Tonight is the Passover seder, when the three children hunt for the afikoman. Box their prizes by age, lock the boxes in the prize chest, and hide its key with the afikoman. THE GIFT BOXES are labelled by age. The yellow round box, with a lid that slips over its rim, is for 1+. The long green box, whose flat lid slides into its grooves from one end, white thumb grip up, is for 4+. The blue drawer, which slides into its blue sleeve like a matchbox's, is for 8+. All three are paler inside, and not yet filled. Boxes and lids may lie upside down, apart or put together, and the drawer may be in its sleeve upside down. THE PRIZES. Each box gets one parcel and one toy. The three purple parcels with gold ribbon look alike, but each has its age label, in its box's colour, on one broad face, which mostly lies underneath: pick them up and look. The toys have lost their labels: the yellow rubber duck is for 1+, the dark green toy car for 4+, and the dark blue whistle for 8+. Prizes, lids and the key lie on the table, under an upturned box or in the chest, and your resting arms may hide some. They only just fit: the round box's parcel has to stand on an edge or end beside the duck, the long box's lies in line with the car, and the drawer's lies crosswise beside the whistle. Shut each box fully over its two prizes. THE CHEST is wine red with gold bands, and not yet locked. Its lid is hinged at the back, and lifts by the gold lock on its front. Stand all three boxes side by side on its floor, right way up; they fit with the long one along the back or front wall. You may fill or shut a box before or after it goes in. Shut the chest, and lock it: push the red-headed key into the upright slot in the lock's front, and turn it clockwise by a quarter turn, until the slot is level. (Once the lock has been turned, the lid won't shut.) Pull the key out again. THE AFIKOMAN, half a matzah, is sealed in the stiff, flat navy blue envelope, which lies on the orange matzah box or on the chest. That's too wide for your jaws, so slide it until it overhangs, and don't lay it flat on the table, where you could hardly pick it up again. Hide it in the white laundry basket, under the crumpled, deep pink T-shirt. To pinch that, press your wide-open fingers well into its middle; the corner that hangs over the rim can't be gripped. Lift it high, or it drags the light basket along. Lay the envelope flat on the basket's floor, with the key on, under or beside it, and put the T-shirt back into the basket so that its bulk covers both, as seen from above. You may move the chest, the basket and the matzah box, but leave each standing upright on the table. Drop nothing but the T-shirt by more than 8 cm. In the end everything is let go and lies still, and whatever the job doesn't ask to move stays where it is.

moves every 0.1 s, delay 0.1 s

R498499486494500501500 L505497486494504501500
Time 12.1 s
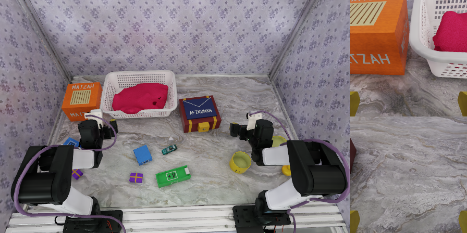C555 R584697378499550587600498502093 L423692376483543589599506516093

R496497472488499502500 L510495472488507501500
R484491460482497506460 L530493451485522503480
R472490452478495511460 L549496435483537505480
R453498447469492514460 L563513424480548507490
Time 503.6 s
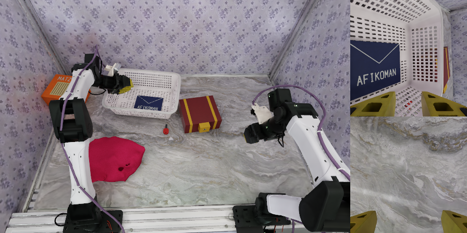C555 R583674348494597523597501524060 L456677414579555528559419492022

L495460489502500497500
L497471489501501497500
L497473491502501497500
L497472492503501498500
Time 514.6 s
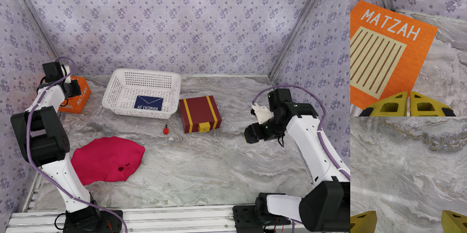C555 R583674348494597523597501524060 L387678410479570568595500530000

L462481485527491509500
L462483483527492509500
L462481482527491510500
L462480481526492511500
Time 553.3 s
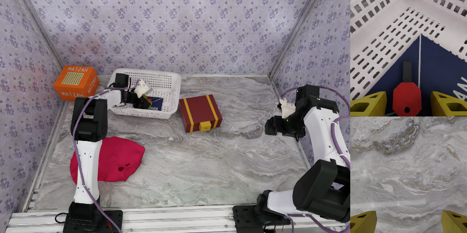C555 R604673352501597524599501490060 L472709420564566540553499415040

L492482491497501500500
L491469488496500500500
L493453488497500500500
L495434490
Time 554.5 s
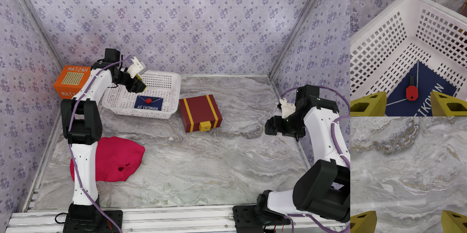C555 R604673352501597524599501490060 L469678420563567538553498416040

L500474495
L501474496503500500500
L501475497504500500500
L501479498504500500500
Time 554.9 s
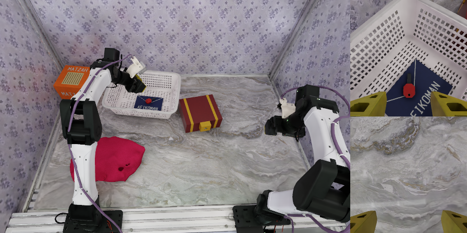C555 R604673352501597524599501490060 L469676418563567538554497416040

L501489499
hold
L501508500
L500509501
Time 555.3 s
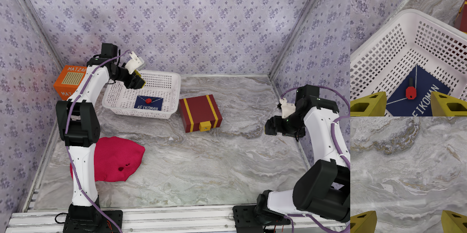C555 R604673352501597524599501490060 L469669418563566541554501416040

L500509501
L501509501
L500508501
L500508501
L500508501
L500508501
L500508501
L490508490497494502540
L479507480495488504540
L462506457491479506531
L448485444493472508511
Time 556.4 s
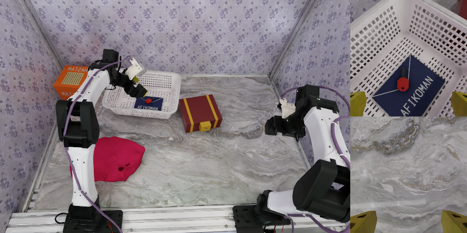C555 R604673352501597524599501490060 L467678412561571535556493418082

L439468437497468510505
L438465437499467511500
L439477434496467511500
L439491430492466511500
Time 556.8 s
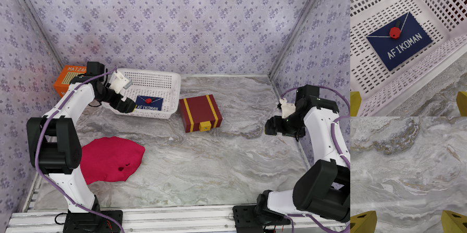C555 R604673352501597524599501490060 L452674388544580541576491436090

L438498425489466511500
L439500419487467511500
L441498419488468510500
L444499419488469510500
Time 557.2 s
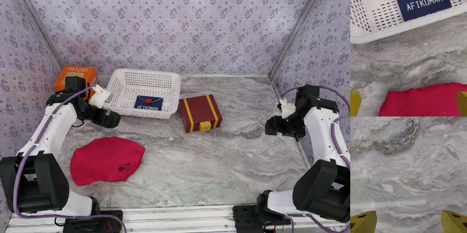C555 R604673352501597524599501490060 L436672366524587544592494462090

L455500435491475508500
L465501450494480506500
L479503469496487504500
L488504480497491503500
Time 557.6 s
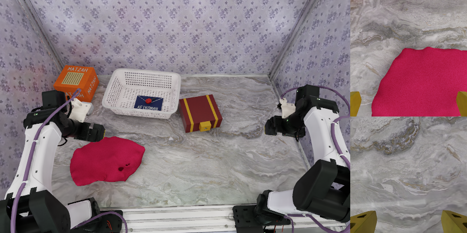C555 R604673352501597524599501490060 L423670349510590542599497483090

L493504487497494503500
L494503490498495503500
L494503490499495503500
L495502491499495503500
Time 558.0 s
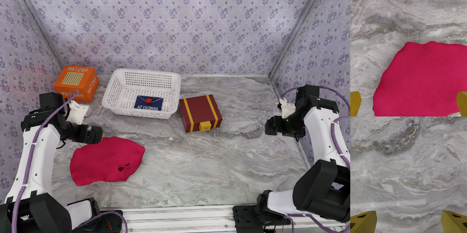C555 R604673352501597524599501490060 L422670347508591541599497486090

L496501492499496502500
L497499496500497502500
L498500498
L499501499
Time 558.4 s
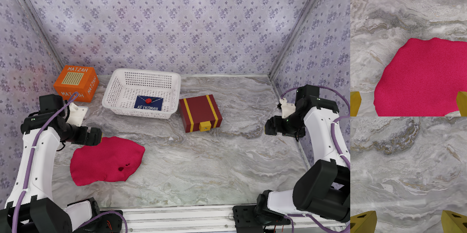C555 R604673352501597524599501490060 L422670345505591540599499489090

hold
hold
hold
L499510505502501500500
L498519509505501501500
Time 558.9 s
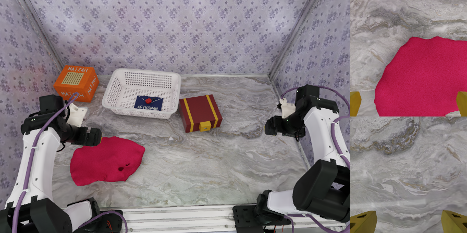C555 R604673352501597524599501490060 L421671345504592540599500490090

L497531511505501501500
L495534514507500502500
L494531516508500502500
L494529515507500502500
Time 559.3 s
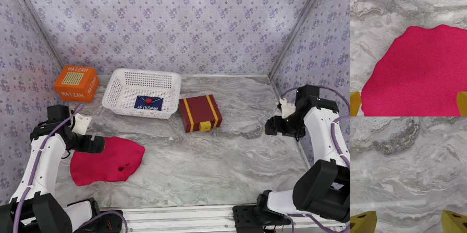C555 R604673352501597524599501490060 L422683342505593536599498490090

L495521516507501502500
L495517516506501502500
L495516515505500501500
L495518514505500501500
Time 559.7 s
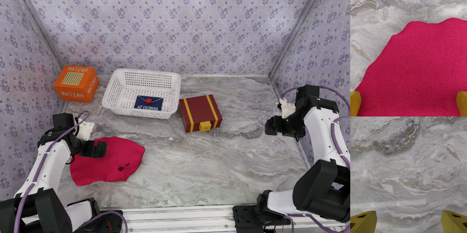C555 R604673352501597524599501490060 L422691342505592538599499490090

L496519512504500501500
L497520510503501501500
L498523506500501500500
L500528500497501499500
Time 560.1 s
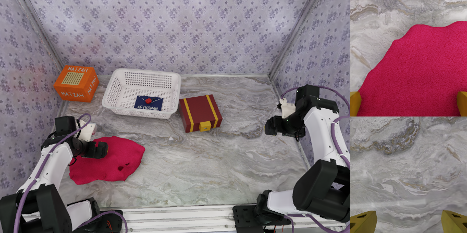C555 R604673352501597524599501490060 L421695345503590543600501490090

L501527496495501498500
L502525493494501498500
L502524491493500498500
L502524490492500498500
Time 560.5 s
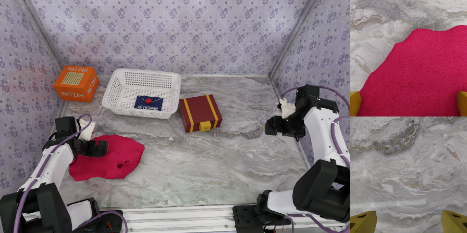C555 R604673352501597524599501490060 L420695348502588548599503490090

L502524489491500498500
L503524488491501498500
L503524488491501497500
L503524487491501497500
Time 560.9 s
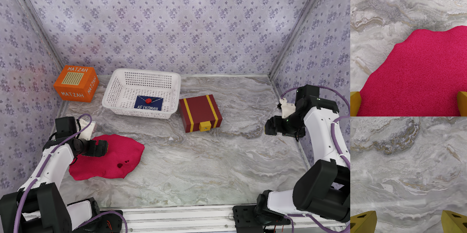C555 R604673352501597524599501490060 L420695348502587548599503490090

L503524487491500498500
L502524487491500498500
L503524487490500498500
L503524487490501497500
L503524487490500497500
L500500500500500500500
hold
L500503499
L500504499
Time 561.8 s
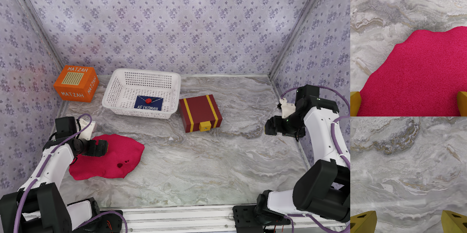C555 R604673352501597524599501490060 L420695348502587549599503490090

L500504499
L500504499
L500504499
L500504499
L500504499
L500504499
L501504499
L500504499
L500503499
L500503499
L501503499
L501503499
L500503499
L502507493495500499500
L503511488491501498500
L504513486490501497500
L504513485489501497500
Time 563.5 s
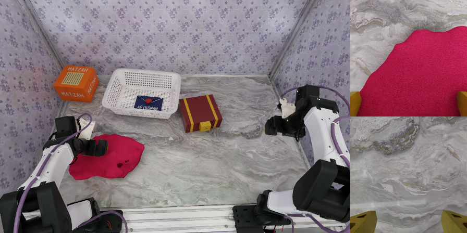C555 R604673352501597524599501490060 L420695349502587549599503490090

L504513485490500497460
L504513484491500498460
L503512484491500498460
L503513483491500498460
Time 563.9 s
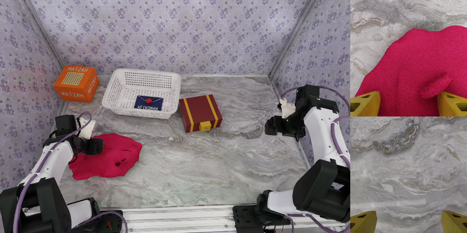C555 R604673352501597524599501490060 L420695349503588547599502490048

L503514482491500498460
L504516480490500498477
L507514481491501497490
L505506488495501498500
